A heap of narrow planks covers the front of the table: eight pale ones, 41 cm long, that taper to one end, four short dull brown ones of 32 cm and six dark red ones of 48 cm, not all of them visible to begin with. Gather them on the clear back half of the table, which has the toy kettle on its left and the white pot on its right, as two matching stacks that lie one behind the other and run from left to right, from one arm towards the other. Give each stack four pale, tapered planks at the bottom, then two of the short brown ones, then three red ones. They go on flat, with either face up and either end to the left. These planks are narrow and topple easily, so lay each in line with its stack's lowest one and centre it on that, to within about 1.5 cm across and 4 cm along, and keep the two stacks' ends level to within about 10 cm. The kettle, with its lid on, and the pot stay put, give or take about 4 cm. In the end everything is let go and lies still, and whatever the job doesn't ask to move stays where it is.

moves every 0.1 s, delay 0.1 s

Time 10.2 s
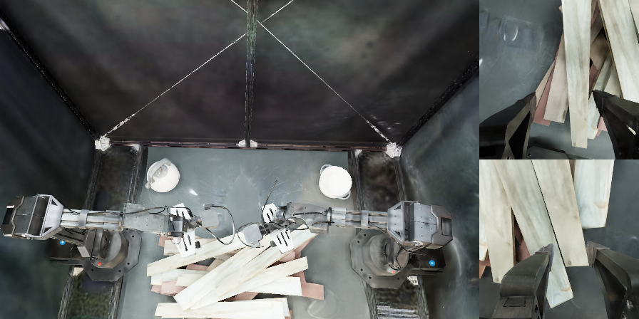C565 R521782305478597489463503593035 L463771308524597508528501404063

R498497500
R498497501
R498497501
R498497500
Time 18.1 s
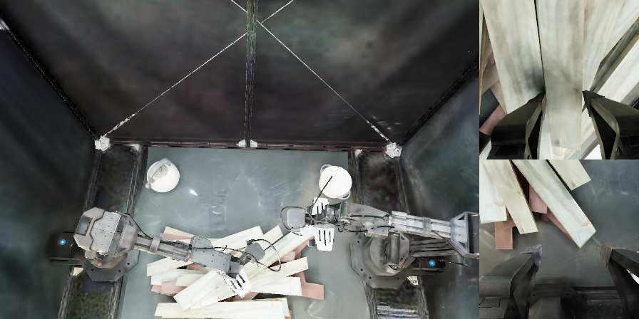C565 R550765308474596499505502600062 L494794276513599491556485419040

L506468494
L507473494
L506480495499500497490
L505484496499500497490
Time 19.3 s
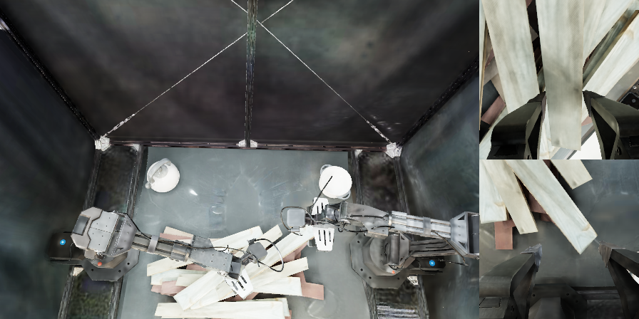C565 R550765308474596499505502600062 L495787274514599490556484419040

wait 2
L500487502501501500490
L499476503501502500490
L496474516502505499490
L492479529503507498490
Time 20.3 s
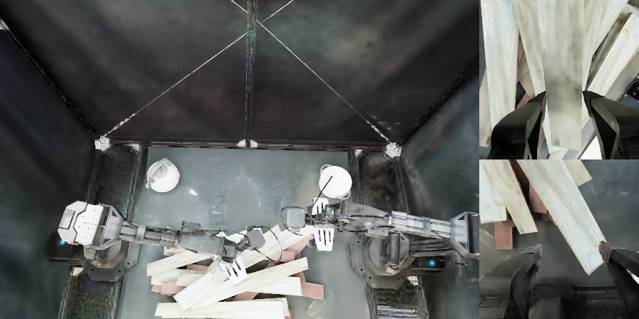C565 R550765308474596499505502600062 L492774288517598493544486412040

L490505533503504501490
R497497496500498500500 L490506532503504501490
R493494493500497500500 L488508536504506500490
R490492490500495500500 L486507543504506500490
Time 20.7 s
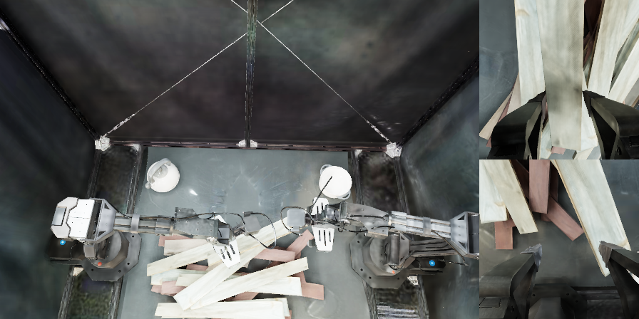C565 R549765308474597499505502600062 L490774297518598495538488408040

R491493492500496500500 L489507533502503501490
R486495490500495500500 L489507533502503501490
R479496488500493501500 L488509535503506501490
R474496484500491501500 L486508542503506500490
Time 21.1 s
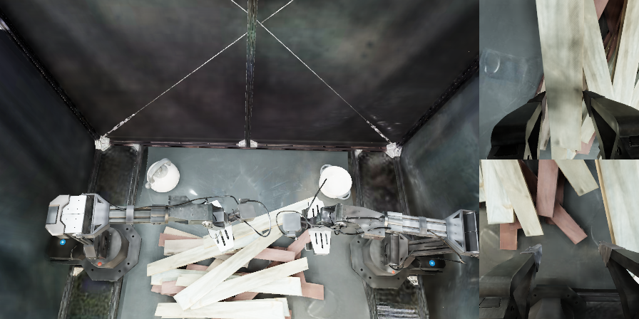C565 R545763304475597497499503600062 L486774310520598497530491405040

R481496489500494501500 L488508532502503501490
R480500490500494501500 L488507531502503501490
R476502490500492501500 L488508534503506501490
R471503488501490501500 L486508541503507500490
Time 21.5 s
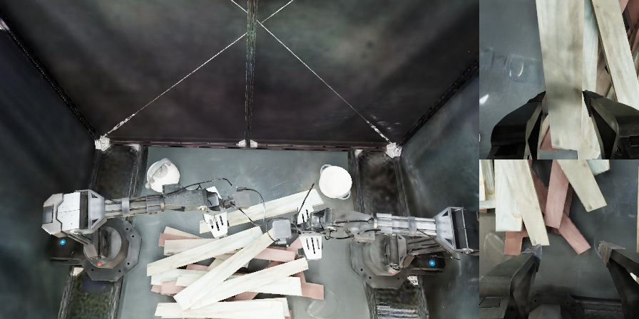C565 R539764301475597495493503600062 L484774320521598499524494403040

R480501491501493501500 L488509531501503501490
R479501491500493501500 L488509531501503501490
R476503491500492501500 L487508533502505501490
R472505489500491501500 L486508540502506500490
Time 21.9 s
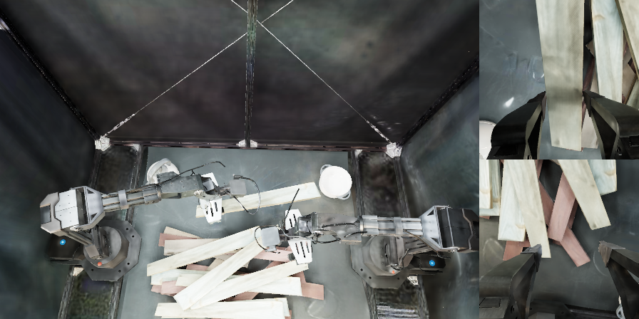C565 R531766298476597494484502599062 L481774332522598501516497401040

R480503491500494502500 L488509530
R479502491500494502500 L488509530501503500490
R476503491500492502500 L488509532502505500490
R472506489500490501500 L486510539502506500490
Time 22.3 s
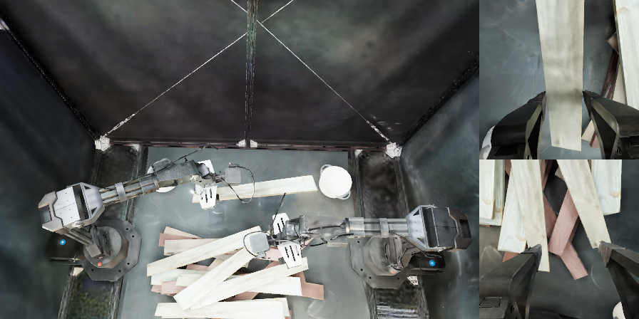C565 R523769296476597492475502597062 L478774344524597503507501400040

R480502492500493501500 L488510529
R480502491500494501500 L490515528501503501490
R476503491500492502500 L492520531501506500490
R472505489500490502500 L490525537501507500490
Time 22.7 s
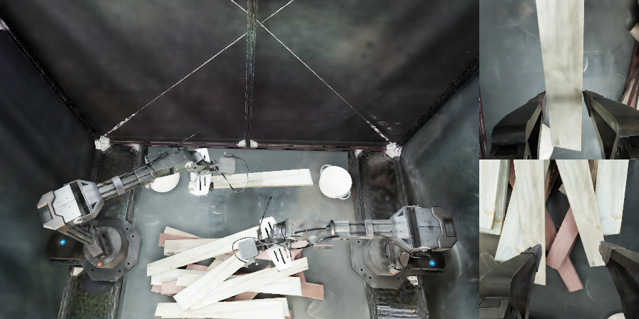C565 R516772293478597490467502595062 L475775355527596505500505400040

R480502492500493502500 L491522528
R480502492499494502500 L492529524499500502490
R476502490500492502500 L495537522499502502490
R472504489500491502500 L494544525499503502490
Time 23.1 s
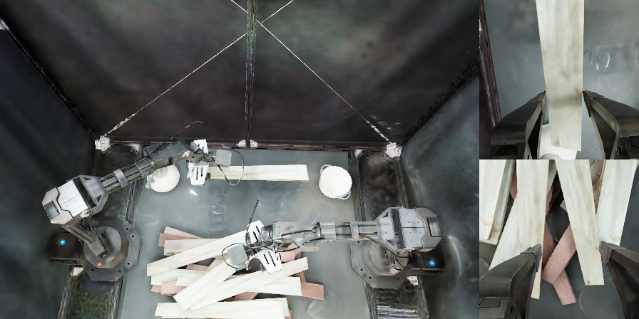C565 R509774292478597488461502592062 L473779364528596506496508400040

R481500490500493502500 L492535518
R481501491499494501500 L493539513497499502490
R479501491499493502500 L495543510497499502490
R477501491500492502500 L494546510497499502490
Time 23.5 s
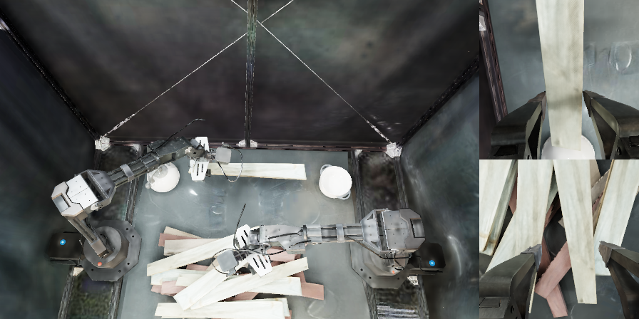C565 R502777290479597486454503589062 L473788371529596507493509401040

R481500491500493502500 L493541509497498502490
R482499492500495502500 L493536507497498502490
R484498492499496502500 L493531504497499503490
R486497492499497501500 L493528502497499503490
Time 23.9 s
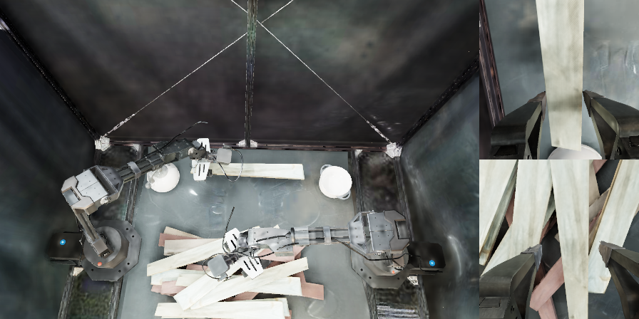C565 R496780288480597485448502586062 L473797374529595507493509401040

R488496493500497502500 L493526502497499503490
R489495493500497502500 L493524501496499502490
R490494494500497502500 L492523500496499502490
R491495495 L493521501497498502490
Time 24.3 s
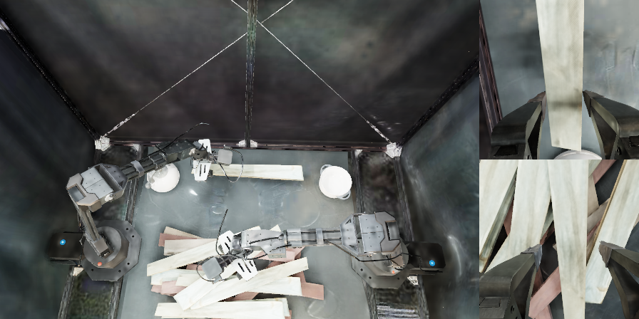C565 R492782287480597485447503585062 L473800375529596507493509401040

R491495495 L493522500497498502490
R492494495 L492521499497499503490
R495492495 L492518499497499503490
R497491495 L492516498497499502490
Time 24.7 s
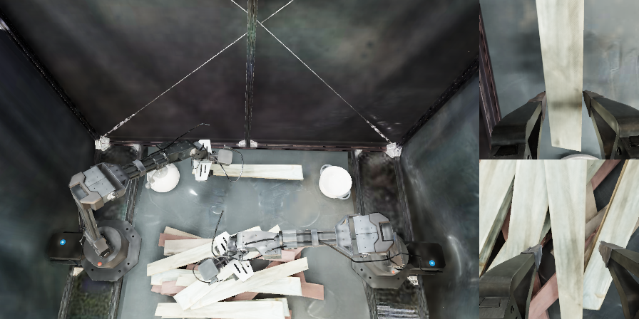C565 R489783286481597484446503584062 L473803376529596507493509401040

R498491496 L492515498497499502490
R498491497 L492515498497498502490
R499491497 L492514498497498503490
R499492498 L494511498498499502490
